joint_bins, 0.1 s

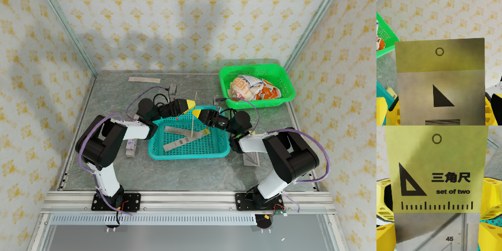R joints 24 96 32 75 -45 66, 311 -31 221, 33 93 15, 54 -6 -84, 73. L joints -24 108 50 74 51 -71, 341 -18 236, 18 -97 17, -54 5 84, 92. Camera -112 3 855, 50 -1 -87, 0 -100 0

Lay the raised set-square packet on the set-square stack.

126 113 129 94 128 117 187 132 126 123 134 132 126 252
